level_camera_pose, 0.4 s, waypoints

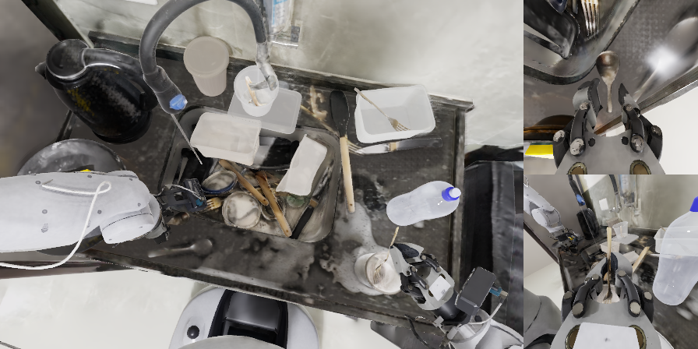R 249 588 20, -65 -7 76, 73 25 64, 5. L -233 736 76, -3 100 -1, 41 0 -91, 29. Camera 859, 0 96 26, 100 0 0
R562647255435493576573525564005 L442684269497600499541500409029

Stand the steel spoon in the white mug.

R562647255436493576573525564000 L442684269497600499540500409000
